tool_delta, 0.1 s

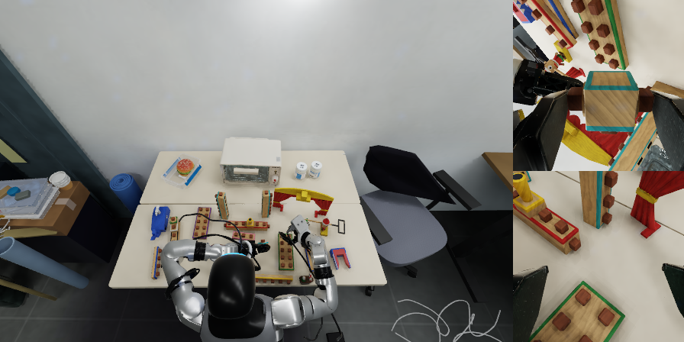R 140 936 450, -55 50 66, 77 0 64, 82. L 29 919 358, 68 64 35, -73 60 31, 57. Camera 1030, 0 78 63, 100 -1 0

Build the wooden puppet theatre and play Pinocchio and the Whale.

R500500500500500500500 L494498476528484530487
